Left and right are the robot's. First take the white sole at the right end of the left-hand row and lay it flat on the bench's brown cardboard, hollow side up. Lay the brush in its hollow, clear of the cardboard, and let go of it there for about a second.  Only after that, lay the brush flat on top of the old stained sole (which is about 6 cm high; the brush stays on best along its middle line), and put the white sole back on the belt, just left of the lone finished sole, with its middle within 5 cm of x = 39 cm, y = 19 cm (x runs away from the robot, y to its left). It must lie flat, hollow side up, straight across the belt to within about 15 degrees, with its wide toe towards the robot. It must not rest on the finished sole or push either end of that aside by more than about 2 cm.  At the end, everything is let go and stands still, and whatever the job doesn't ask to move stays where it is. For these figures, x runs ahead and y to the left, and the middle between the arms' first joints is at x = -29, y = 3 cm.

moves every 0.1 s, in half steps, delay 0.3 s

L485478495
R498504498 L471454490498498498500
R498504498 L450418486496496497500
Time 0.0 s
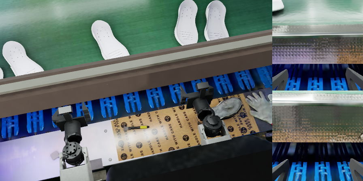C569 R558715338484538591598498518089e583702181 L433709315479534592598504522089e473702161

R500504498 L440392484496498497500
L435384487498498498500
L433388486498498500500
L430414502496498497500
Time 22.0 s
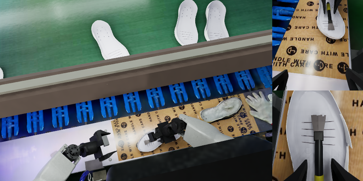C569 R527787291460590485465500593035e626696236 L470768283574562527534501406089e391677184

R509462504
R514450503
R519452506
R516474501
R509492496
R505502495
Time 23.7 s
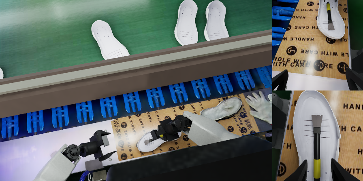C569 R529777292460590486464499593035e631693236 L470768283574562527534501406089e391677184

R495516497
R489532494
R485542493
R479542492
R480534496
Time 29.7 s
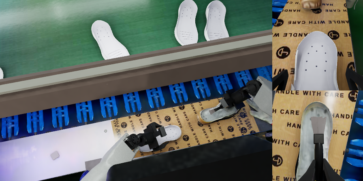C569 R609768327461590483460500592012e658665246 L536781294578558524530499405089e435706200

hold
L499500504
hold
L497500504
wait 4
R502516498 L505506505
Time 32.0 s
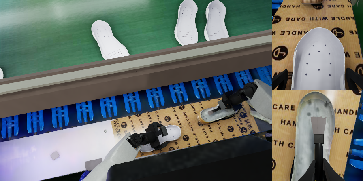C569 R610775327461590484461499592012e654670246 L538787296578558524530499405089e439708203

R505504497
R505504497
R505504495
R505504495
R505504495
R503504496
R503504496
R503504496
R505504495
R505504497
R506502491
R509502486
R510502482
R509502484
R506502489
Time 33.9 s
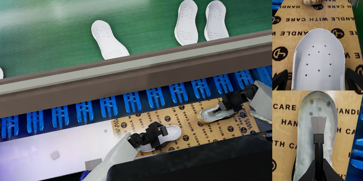C569 R610776326460590485461499592012e655670245 L538787296578558524530499405089e439708203

R503502495
R505502495
R505502495
R503502495
R503502495
R503502495
R503500495
R503500495
R503502496500502500525 L500500500500500500491
R502502498500502500525 L500500500500500500491
R502500498500502500521 L500500500500500500482
L500500502500500500482
L498500502500500500482
L498500500500500500491
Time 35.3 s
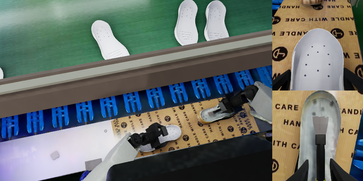C569 R611776325460590484461499592033e655670244 L538787296578558524530499405079e439708203

L500500500500500500491
R505482505 L498502500500500500491
R511466506 L498502502
R518446510
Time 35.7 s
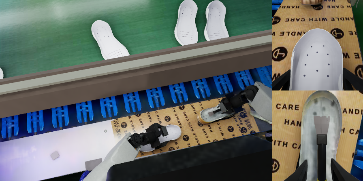C569 R611776325460590484461499592035e655669244 L538787296578558524530499405077e439708203

R526436511
R525442509
R521452506
R512476500
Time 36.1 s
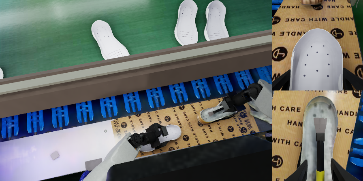C569 R612769326459590484461499592035e658665244 L538787296578558524530499405077e439708203

R505494497
R501502496
R499504496
hold
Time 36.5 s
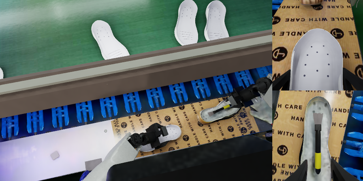C569 R616761328460591485461498592035e663659244 L538787296578558524530499405077e439708203

hold
hold
L498478500
L496456499
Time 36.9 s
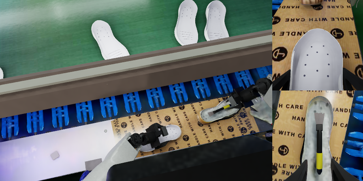C569 R616761327461591485461499592035e663659244 L538787296578558524530499405077e439708203

L493418496
L487394493
L473372491501496496490
L462364486500494498490
L444368485500488498490
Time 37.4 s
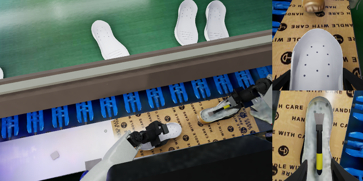C569 R616761327460591485461499592035e663659244 L537776298577559525531501405077e435706202

L429374486500486498490e441468439
L416384483498482498490
L411390478498480498490
L409394473498480498490
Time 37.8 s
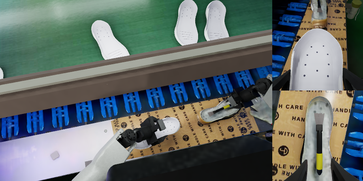C569 R616761327460591485461499592035e663659244 L529750298576557531537501407077e424702195

L409396475498480498490
L411394478498480498490
L413392478500480498490
L415394479500482498490
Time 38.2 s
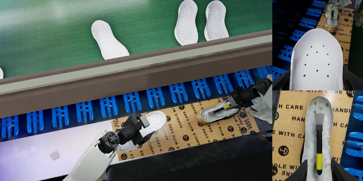C569 R616761327460591484461499592035e663659244 L510728298571556543551501414077e413694183

L415398477498482498490
L423406478498482498490
L431412480498484498490
L440426484496484497490
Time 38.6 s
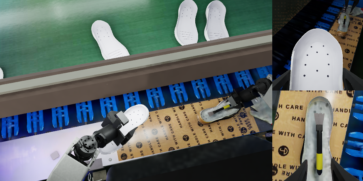C569 R616761327460591484461499592035e663659244 L490706298563555554564501424077e404685173

L444434495498484498490
L445450517498478498490
L446462536498470498490e515518507
L446478563501462496490e532542531
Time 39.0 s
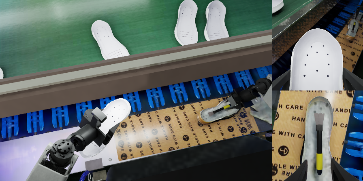C569 R616761327460591484461499592035e663659244 L474689297555555563574501433077e401679166

L445486581502460498490
L437490599502454498490
L442490605503452495490
L439490610503448496490e520542602
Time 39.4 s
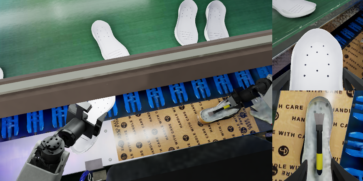C569 R616761327460591484461499592035e663659244 L461684306539556573588501452077e404683168

L437488612503450496490e500526612
L440486596502458500490e502520600
L446486583502464500490e517522589
L478486549502482498490
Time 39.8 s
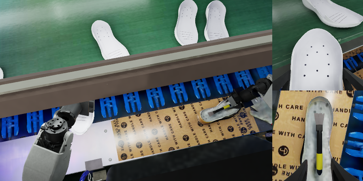C569 R616761327460591484461499592035e663659244 L450685324515556582599499483077e415695182

L505490515
L511496496
L507500495
L507500495
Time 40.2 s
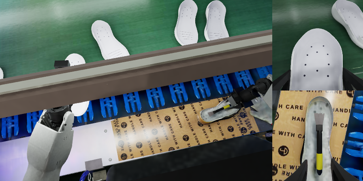C569 R616761327460591484461499592035e663659244 L440683337496555584600501504077e416698197

L507500495
L507500495
L507500495
L505500495
L503500496
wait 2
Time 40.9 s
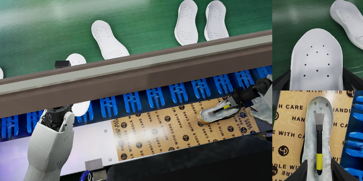C569 R616761327460591484461499592035e663659244 L441683337497555584600500503077e416698197

hold
L491500553500494500490
L482500607498488500490
L476494638498484498490e505500644
L474482646500482498490e504490650
L474480640502482500490e502482641
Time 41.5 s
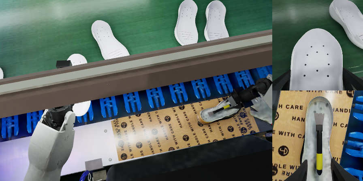C569 R616761327460591484461499592035e663659244 L441685340497556583600501504077e416698199

L475484636502484500490e502478633
L481490623500486500490e502474619
L484492611500488500490e503472605
L491502586502490500490e499476575
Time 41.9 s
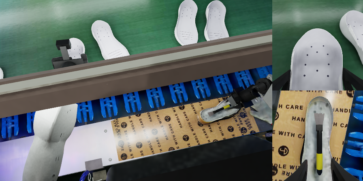C569 R616761327460591484461499592035e663659244 L437685359490557581599500512077e417698219

L500516559502494500490
L506524530
L509530518
L508516512e487490505
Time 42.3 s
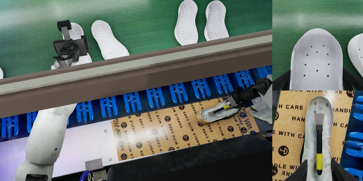C569 R616761327460591484461499592035e663659244 L435686376484558580598500519077e417694235

L503504505e485490503
L500496502
L495496503
L498498502
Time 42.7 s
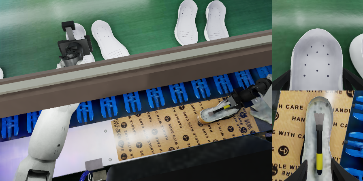C569 R616761327460591484461499592035e663659244 L437691380483558580598500520077e418693237

hold
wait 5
L498498502500500500514
L498498502500500500514
L498498502500500500511
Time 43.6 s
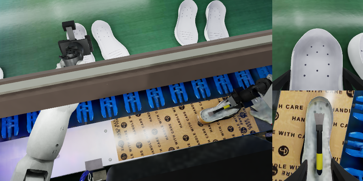C569 R616761327460591484461499592035e663659244 L437691380484558580598500520077e416692237

hold
hold
hold
hold
